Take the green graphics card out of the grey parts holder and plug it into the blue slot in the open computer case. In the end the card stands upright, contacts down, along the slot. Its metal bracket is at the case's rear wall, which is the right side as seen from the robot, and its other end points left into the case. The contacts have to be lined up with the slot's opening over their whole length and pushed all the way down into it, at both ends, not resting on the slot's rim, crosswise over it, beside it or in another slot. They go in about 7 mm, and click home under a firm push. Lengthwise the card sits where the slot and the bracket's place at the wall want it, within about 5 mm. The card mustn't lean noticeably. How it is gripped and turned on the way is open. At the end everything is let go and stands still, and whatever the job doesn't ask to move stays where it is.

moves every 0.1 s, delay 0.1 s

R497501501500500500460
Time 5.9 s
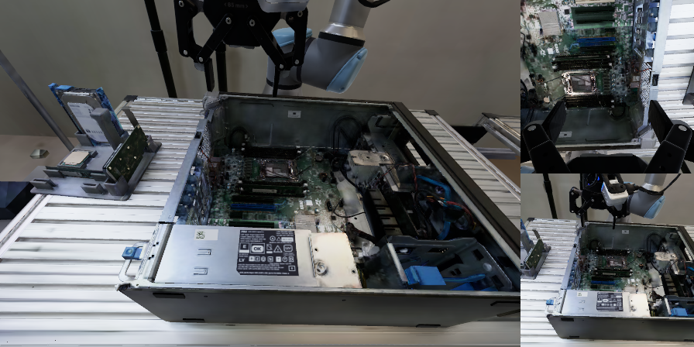C547 R497539322500600506600501493088

R493501501500500500460
R476505505500500500460
R460509509
R437514514500500499471
R420518518500501498487
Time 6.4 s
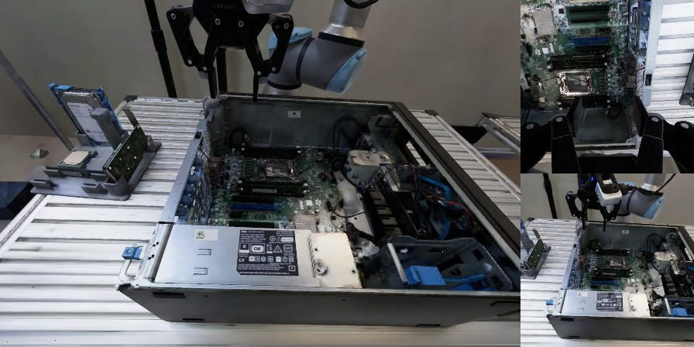C547 R493540323500600505600500493052

R407520521501501497500
R399522523501501496500
R395523523501501496500
R393524523500501496500
R394528523500501497500
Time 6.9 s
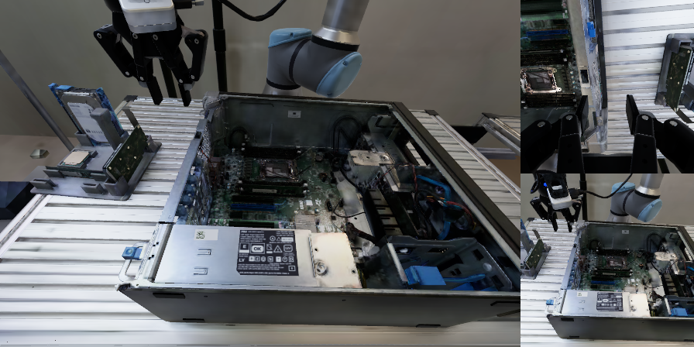C547 R466546329503600507600497492044

R396531523
R406535521
R416538519
R436537515
R454536511
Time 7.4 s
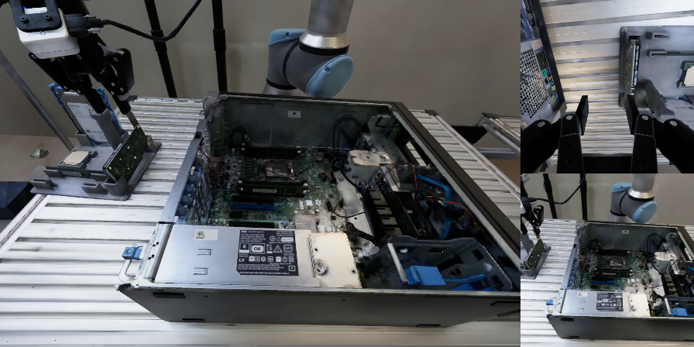C547 R437556336506600506599495491044

R471527507
R483520504
R491512502
R496507502
R498504501
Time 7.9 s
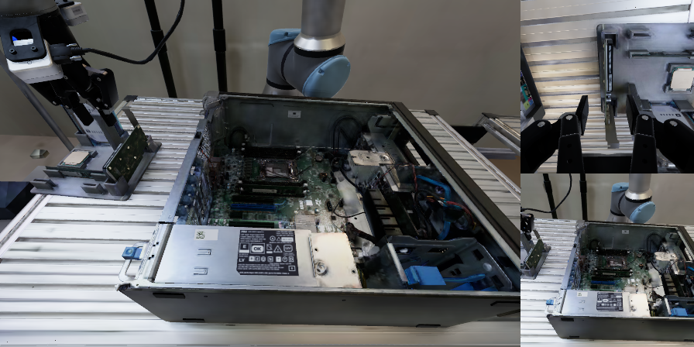C547 R428563338505600506599495491044

R499502501
R499502501
hold
hold
hold
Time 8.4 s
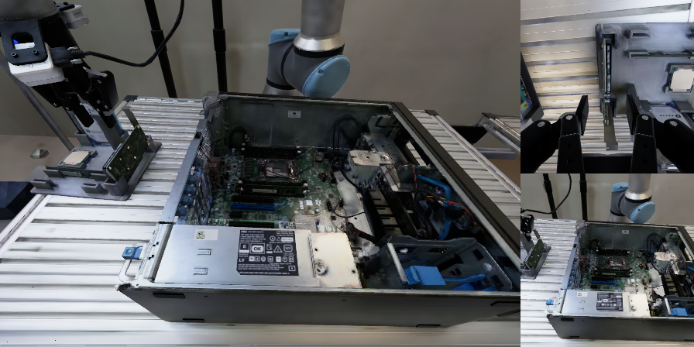C547 R427564338505600506599495491044

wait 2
R500504500
R501508500
R501521501501500499500
R501532502
R501542503
R502549504
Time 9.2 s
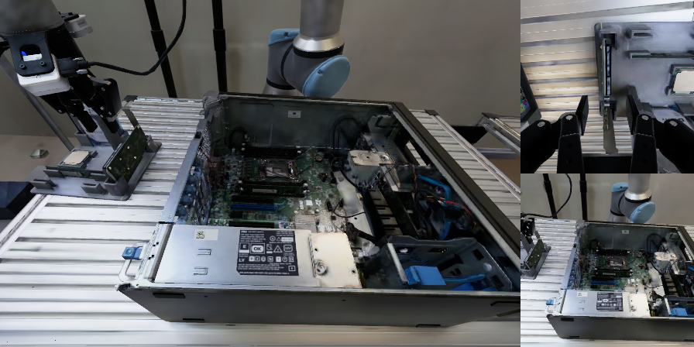C547 R427569338506600507599495491044

R502550504
R502549504
R502542503
R502535503
R502524502500500500489
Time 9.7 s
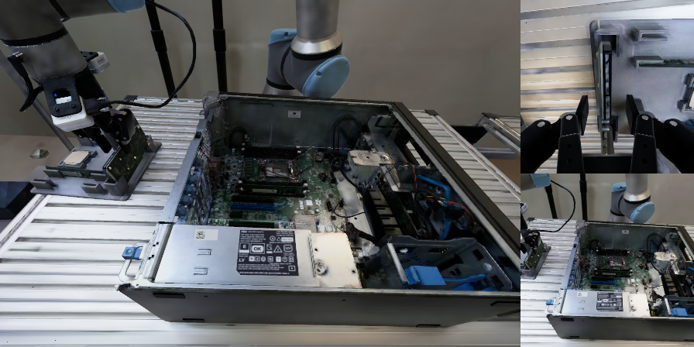C547 R428583339506600507599494491044

R501515501500500500489
R501509500500500500460
R500505500500500500460
R500502500500500500465
R500500500500500500467
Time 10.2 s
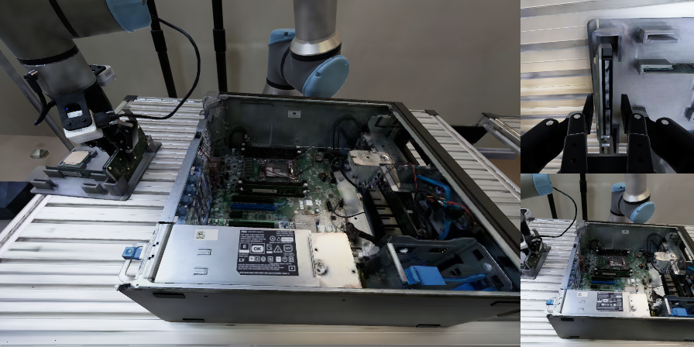C547 R428588340506600507599494491026

R500500500500500500481
R500499500500500500487
R500499500500500500487
R500499500500500500487
R500498500
R500496500
R500485500
R500474500
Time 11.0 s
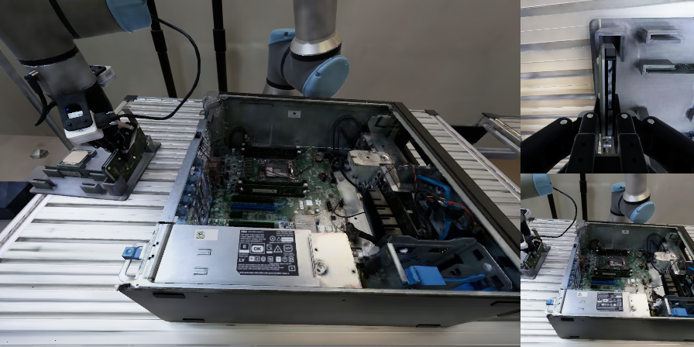C547 R428588340507600507599494491013

R499453499
R499435499
R499417499500499500490
R499404499500498500490
R509397497499490500490
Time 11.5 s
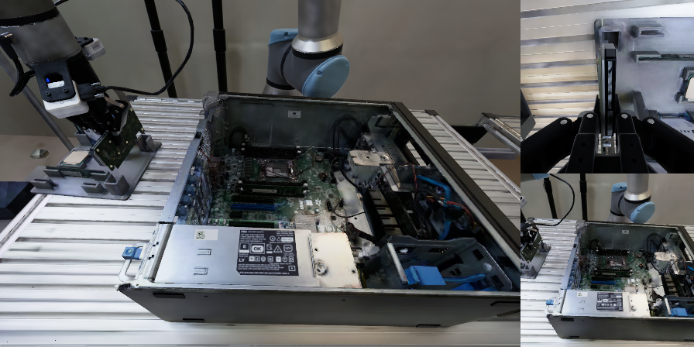C547 R428574340507599508599494491013

R518394494498482501490
R540406487497470501490
R560418481496460501490
R579442475495449501490
R592462471495442501490
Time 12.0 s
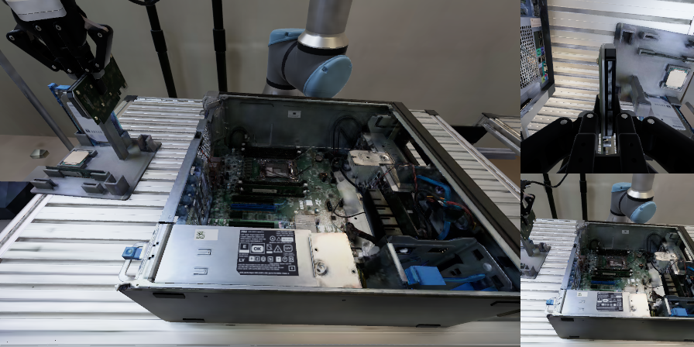C547 R436545337505600507599494513013

R600478469494435501490
R606490468494431501490
R608495468494430501490
R608498467494430501490
R609500467494435501490
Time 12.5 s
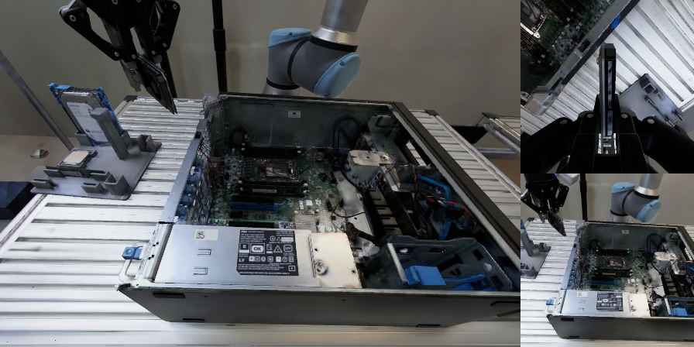C547 R465538328501600503570497572013

R609502467494439501490
R605514467495448501490
R602525468496456501490
R584549471497469501490
R566569475498480500490
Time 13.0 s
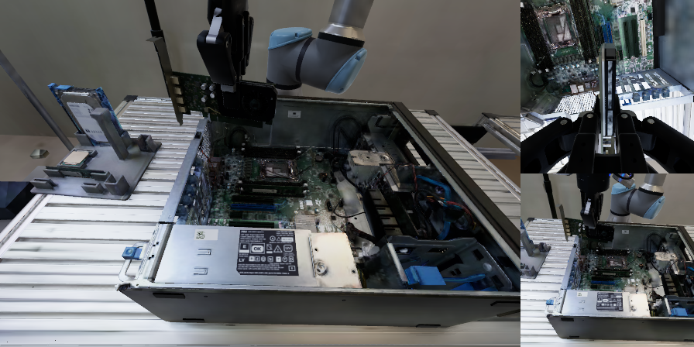C547 R497540317500600498517502599013

R541584482499488500490
R520592487499494500490
R506588492
R497581495
R494565497
